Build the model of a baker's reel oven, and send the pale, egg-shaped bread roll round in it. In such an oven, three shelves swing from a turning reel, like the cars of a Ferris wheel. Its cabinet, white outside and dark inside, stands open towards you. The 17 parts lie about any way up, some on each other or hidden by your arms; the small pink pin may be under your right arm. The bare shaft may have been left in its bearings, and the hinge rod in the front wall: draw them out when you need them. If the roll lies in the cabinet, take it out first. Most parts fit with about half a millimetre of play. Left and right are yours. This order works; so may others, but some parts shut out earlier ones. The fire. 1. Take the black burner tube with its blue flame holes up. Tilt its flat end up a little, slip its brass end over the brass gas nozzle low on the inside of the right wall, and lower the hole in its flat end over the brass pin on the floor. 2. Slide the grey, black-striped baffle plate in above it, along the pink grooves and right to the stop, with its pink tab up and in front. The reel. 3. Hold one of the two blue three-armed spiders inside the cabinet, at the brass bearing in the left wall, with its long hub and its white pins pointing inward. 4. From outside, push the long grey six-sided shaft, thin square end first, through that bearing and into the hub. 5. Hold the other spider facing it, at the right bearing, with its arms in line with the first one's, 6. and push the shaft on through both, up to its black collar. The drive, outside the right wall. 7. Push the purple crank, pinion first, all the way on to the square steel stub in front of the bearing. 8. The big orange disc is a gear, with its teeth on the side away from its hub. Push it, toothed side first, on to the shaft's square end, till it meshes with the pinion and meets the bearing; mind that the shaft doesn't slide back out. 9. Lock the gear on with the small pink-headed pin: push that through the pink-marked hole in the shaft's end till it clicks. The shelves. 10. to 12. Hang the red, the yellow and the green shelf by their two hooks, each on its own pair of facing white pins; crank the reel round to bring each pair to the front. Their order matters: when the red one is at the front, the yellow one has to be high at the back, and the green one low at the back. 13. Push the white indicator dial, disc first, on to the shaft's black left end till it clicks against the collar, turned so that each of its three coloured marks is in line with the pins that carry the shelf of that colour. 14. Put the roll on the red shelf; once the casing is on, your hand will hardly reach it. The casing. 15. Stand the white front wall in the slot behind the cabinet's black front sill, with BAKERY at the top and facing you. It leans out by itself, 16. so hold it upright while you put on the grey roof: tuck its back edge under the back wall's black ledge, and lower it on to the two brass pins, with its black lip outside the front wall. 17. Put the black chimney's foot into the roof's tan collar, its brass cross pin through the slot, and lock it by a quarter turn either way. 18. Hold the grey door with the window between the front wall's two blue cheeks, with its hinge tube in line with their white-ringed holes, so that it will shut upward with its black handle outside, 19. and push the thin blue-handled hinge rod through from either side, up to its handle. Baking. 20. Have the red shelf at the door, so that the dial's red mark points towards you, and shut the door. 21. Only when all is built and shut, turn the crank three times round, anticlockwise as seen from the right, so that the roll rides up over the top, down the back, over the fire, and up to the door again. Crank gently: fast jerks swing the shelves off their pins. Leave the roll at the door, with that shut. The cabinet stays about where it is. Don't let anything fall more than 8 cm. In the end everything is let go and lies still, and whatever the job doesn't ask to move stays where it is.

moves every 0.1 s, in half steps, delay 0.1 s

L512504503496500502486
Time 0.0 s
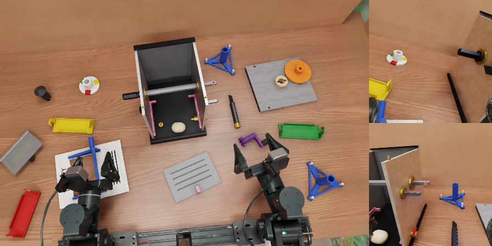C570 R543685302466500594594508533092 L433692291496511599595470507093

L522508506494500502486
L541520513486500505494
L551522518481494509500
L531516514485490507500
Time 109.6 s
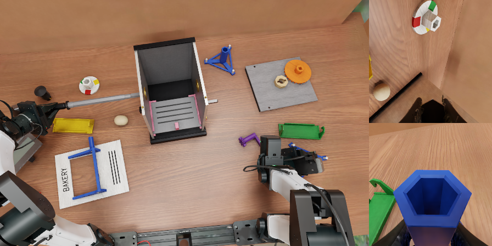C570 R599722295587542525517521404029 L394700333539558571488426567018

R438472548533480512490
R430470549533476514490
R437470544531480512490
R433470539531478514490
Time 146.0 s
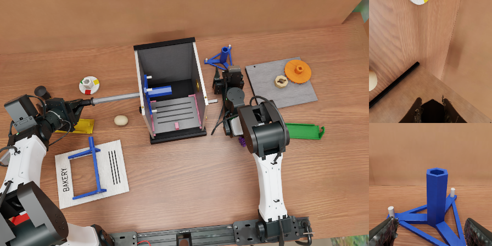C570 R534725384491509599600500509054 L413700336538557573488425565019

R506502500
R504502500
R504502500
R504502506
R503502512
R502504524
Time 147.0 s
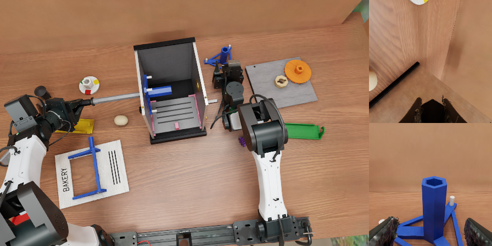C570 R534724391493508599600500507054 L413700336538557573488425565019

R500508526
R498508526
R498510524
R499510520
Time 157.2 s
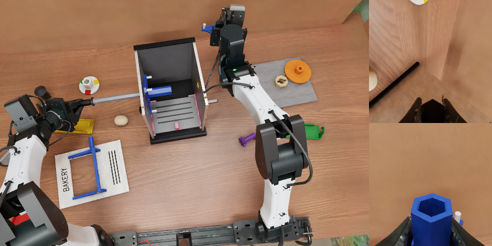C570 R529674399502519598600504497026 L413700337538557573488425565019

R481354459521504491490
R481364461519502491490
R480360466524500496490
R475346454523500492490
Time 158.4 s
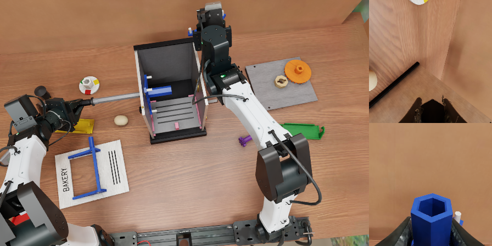C570 R516660386501519598598481503026 L413700337538557573488425565019

R450424414508484471490
R433428395505478462490
R432428393503474464490
R422434386501470462490
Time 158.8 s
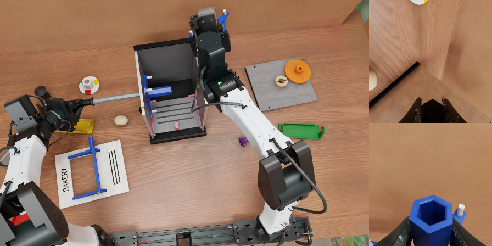C570 R514659380505519598595468502027 L413700337538557573488425565019

R413436377501464462490
R418436392502466472490
R420446414503466480490
R451472434500478478490
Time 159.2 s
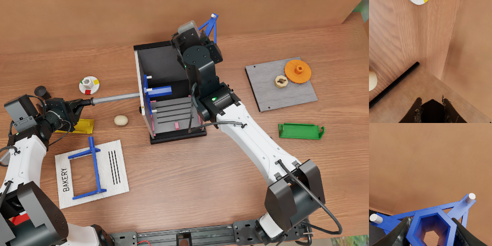C570 R503656367495523597586452515028 L413700337538557573488425565019

R473482428496484472490
R479460432502486478490
R477448426505486480490
R482458422502490478490
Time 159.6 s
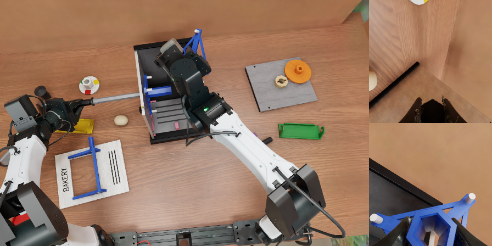C570 R496664358489533594576441529028 L413700337538557573488425565019

R485464431501492480490
R487466429501490480490
R493468425500490478490
R497460434501492482490
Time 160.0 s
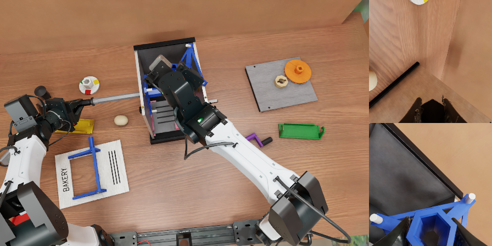C570 R492669348488542590563433540028 L413700337538557573488425565019

R495466431501490480490
R497470426500490476490
R501464436503492482490
R507464434503490480490
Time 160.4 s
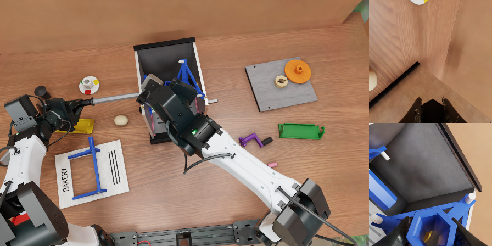C570 R489674337489552585548428550028 L413700337538557573488425565019

R513466429504490476490
R510460441505490482490
R508458438507488480490
R517464433504486474490
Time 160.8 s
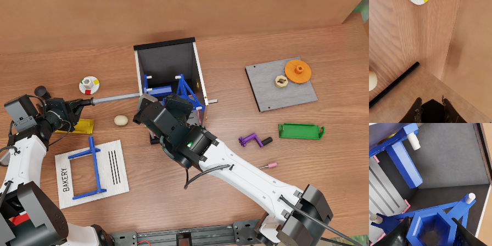C570 R488677328491558581533425557028 L413700337538557573488425565019

R520470419504482468490
R520466419504480468490
R526466424506480468490
R527464430508480469490
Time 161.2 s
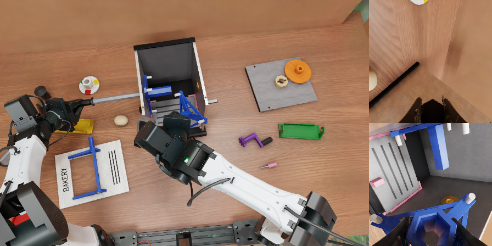C570 R490681314496565576510424565028 L413700337538557573488425565019

R528468448510482473490
R527472464510484479490
R525480494511488487490
R519488513510490495490
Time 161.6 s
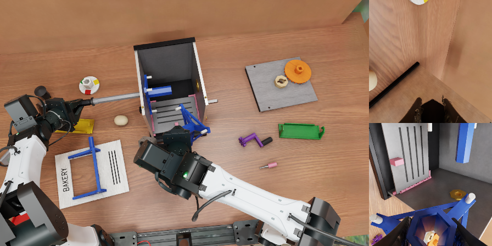C570 R493684306499567574489426567028 L413700337538557573488425565019

R513494535510494501490
R515500547510496505490
R510506553508496507490
R508516551504494504490
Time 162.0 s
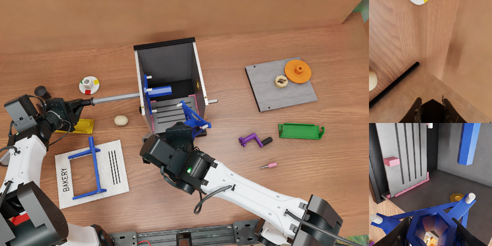C570 R494689312498565576489424564028 L413700337538557573488425565019

R504522550502494502490
R501528548500492500490
R499524546500492500490
R499516544500494500490
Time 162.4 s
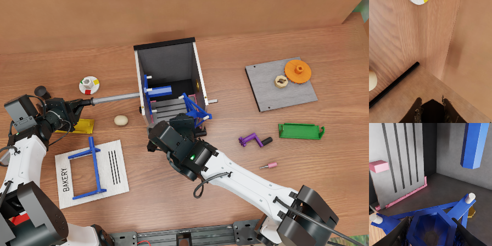C570 R494696321495565576490424564028 L413700337538557573488425565019

R507506545
R514500551502502498490
R519488547504504496490
R520480550506506496490
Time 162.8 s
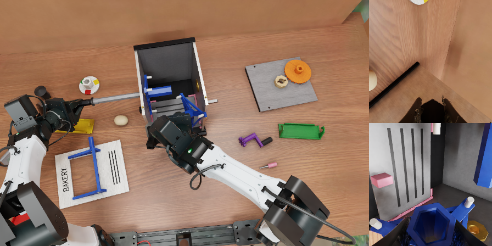C570 R492702324492568573487427567028 L413700337538557573488425565019

R516468553510508499490
R514462555510508501490
R512456551512508503490
R515452547514508503490
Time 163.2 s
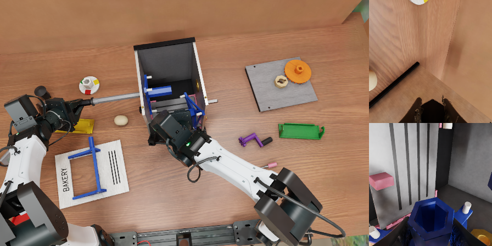C570 R492706327493571570485430569028 L413700337538557573488425565019

R517452547514510501490
R518454549512510501490
R519454545514512501490
R519454547514514501490
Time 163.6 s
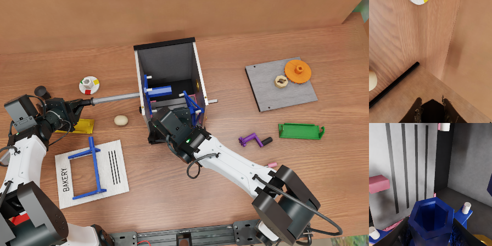C570 R492706329492572569484430570028 L413700337538557573488425565019

R520456550514514501490
R520456550516514501490
R520454550516516501490
R521454548518518501490
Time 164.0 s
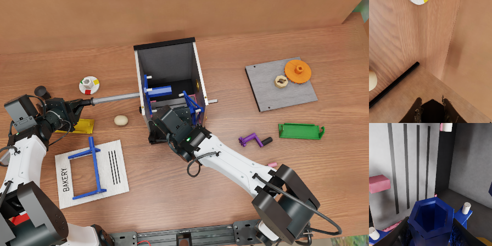C570 R492707329492573568482431571028 L413700337538557573488425565019

R519452547518518501490
R521452548518518501490
R519452547518518501490
R519452547518518501490
R519452547518518503490
R519452547518518503490
R519452547518518503490
R519452547518518503490
R519452547518518503490
R519452547518518503490
R518452549516520499490
R520452552514522497490
R520450556513528491490
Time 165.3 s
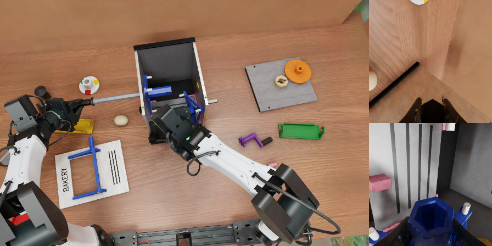C570 R492707329492574567481433572028 L413700337538557573488425565019

R518448561513534485490
R515444569513540483490
R506436579517546483490
R500500500500500500490
